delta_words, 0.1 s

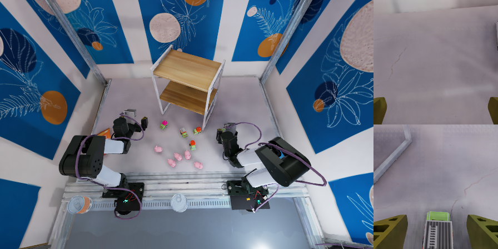R 218 803 418, 8 45 89, 100 0 -9, 54. L -305 763 488, 8 37 92, 99 2 -10, 93. Camera 850, -1 87 50, 100 1 0

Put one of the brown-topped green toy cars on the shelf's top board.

R left 4 up 4 away 20 tipaway 5 cw 5 tipleft 3 open 1
